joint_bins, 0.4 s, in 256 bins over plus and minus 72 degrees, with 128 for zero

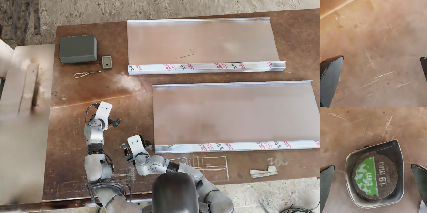R joints -66 13 51 27 73 34 -62, 293 136 55, 65 22 -72, 32 -95 1, 82. L joints -74 51 -44 55 -39 40 -38, 419 251 77, 56 -25 -79, -40 -92 0, 81. Camera 36 50 1126, 38 -2 -93, -4 -100 0

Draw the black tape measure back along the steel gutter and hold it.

127 129 130 137 124 124 137 255 128 128 128 128 128 128 128 255
